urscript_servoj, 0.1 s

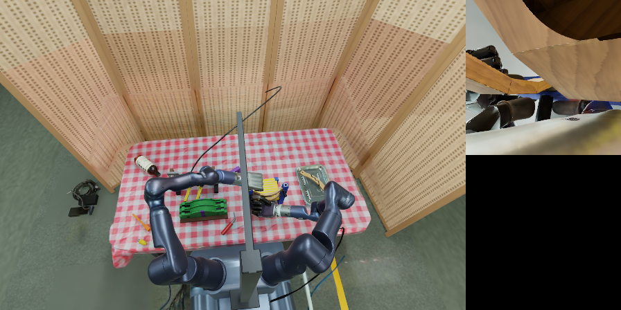R joints 50 -78 -12 -82 68 -53 359, 348 -80 173, 62 62 48, 17 49 -85, 18, tips -10 94 115, -27 111 146, -30 76 98, -43 78 82, -58 81 72. L joints -81 -78 -43 -82 -125 24 -120, 370 -76 203, -1 13 -99, 5 -99 -13, 40, tips -2 88 122, 15 120 149, 17 78 90, 32 83 76, 51 85 69. Camera -151 23 1282, 56 -2 -83, -7 -100 -2
servoj([0.8738, -1.3670, -0.2144, -1.4265, 1.1825, -0.9246, 6.2646]) # right
rq_move(207) # right
set_thumb([-0.010, 0.094, 0.115]) # right
set_index([-0.027, 0.111, 0.146]) # right
set_middle([-0.030, 0.076, 0.098]) # right
set_ring([-0.043, 0.078, 0.082]) # right
set_little([-0.058, 0.081, 0.072]) # right
servoj([-1.4063, -1.3562, -0.7476, -1.4366, -2.1816, 0.4185, -2.0866]) # left
rq_move(148) # left
set_thumb([-0.002, 0.088, 0.122]) # left
set_index([0.015, 0.120, 0.149]) # left
set_middle([0.017, 0.078, 0.090]) # left
set_ring([0.032, 0.083, 0.076]) # left
set_little([0.051, 0.085, 0.069]) # left

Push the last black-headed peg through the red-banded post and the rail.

servoj([0.8045, -1.3921, -0.2397, -1.3928, 1.1532, -0.9673, 6.2231]) # right
rq_move(187) # right
set_thumb([-0.009, 0.094, 0.115]) # right
servoj([-1.4236, -1.2817, -0.7723, -1.4759, -2.1961, 0.4335, -2.1274]) # left
rq_move(131) # left
set_thumb([-0.002, 0.089, 0.122]) # left
